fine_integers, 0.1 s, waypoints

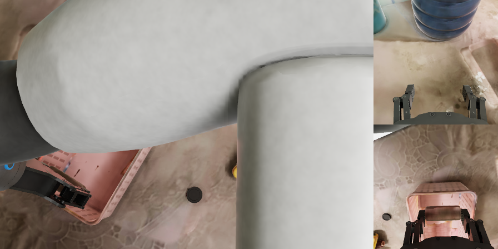R 209 108 86, 1 0 -100, 32 95 0, 55. L 257 438 240, 74 -30 -60, -36 -93 1, 72. Camera 187 -178 692, 18 24 -95, 20 -96 -20
20943,10784,8620,5156,30921,54,5455,25741,43790,23965,26164,-4796,13066,7240

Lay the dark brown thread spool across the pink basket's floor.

20943,10784,5620,5168,30963,-21,4800,25741,43790,23966,26164,-4796,13066,7240
